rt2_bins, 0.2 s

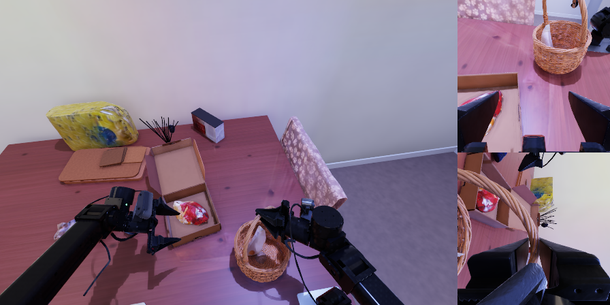R 222 -121 242, 59 79 -19, 20 9 98, 13. L 237 129 172, 8 -85 -53, -99 -14 8, 87. Camera -68 -28 801, 69 -3 -72, -7 -100 -3

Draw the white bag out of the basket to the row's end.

0 118 138 128 129 129 157 255 128 128 128 128 128 128 0
